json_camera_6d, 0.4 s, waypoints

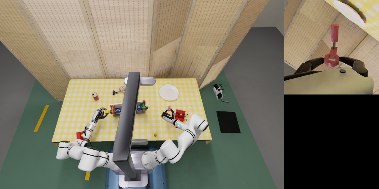R 237 135 1330, 19 -83 53, -80 18 57, 32, tips -7 74 133, -6 127 140, -14 89 85, -32 88 81, -51 93 79. L -296 153 1287, 95 -28 -11, -19 -85 49, 25, tips 13 73 133, 16 121 140, 20 86 84, 37 87 77, 56 94 73. Camera 1365, 1 -53 -85
{"right": {"position": [0.237, 0.135, 1.330], "rotation": [0.567, 0.533, 0.628, -0.800, 0.176, 0.573], "gripper": 0.032, "thumb": [-0.007, 0.074, 0.133], "index": [-0.006, 0.127, 0.140], "middle": [-0.014, 0.089, 0.085], "ring": [-0.032, 0.088, 0.081], "little": [-0.051, 0.093, 0.079]}, "left": {"position": [-0.296, 0.153, 1.287], "rotation": [0.232, 0.449, 0.863, -0.188, -0.850, 0.493], "gripper": 0.025, "thumb": [0.013, 0.073, 0.133], "index": [0.016, 0.121, 0.140], "middle": [0.020, 0.086, 0.084], "ring": [0.037, 0.087, 0.077], "little": [0.056, 0.094, 0.073]}}

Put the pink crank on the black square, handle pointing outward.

{"right": {"position": [0.182, 0.120, 1.325], "rotation": [0.828, 0.202, 0.522, -0.560, 0.271, 0.783], "gripper": 0.000, "thumb": [-0.007, 0.073, 0.133], "index": [-0.006, 0.127, 0.140], "middle": [-0.014, 0.089, 0.085], "ring": [-0.032, 0.088, 0.081], "little": [-0.051, 0.093, 0.079]}, "left": {"position": [-0.296, 0.153, 1.287], "rotation": [0.233, 0.450, 0.862, -0.189, -0.849, 0.493], "gripper": 0.000, "thumb": [0.013, 0.072, 0.133], "index": [0.016, 0.120, 0.140], "middle": [0.020, 0.086, 0.084], "ring": [0.037, 0.087, 0.077], "little": [0.056, 0.094, 0.073]}}
